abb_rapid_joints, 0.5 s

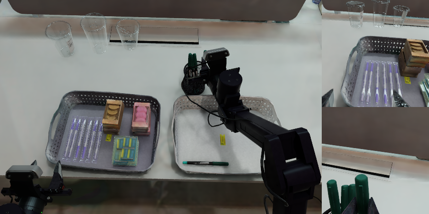R joints 15 125 79 39 0 -1, 605 -134 147, 95 27 -15, 28 -96 0, 11. L joints 2 3 10 -20 2 -3, 230 303 160, 97 0 -25, 1 -100 6, 61. Camera 16 5 870, 49 0 -87, 3 -100 1
T_ROB_R: MoveAbsJ [15.1,125.3,79.3,38.7,-0.3,-1.0], vmax, fine, tool0;
T_ROB_R: g_MoveTo 10.7;
T_ROB_L: MoveAbsJ [1.8,3.3,10.0,-20.0,2.3,-3.0], vmax, fine, tool0;
T_ROB_L: g_MoveTo 61.4;

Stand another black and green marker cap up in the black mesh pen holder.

T_ROB_R: MoveAbsJ [15.0,129.6,77.2,47.8,-0.5,-1.0], vmax, fine, tool0;
T_ROB_R: g_MoveTo 3.9;
T_ROB_L: g_MoveTo 62.4;
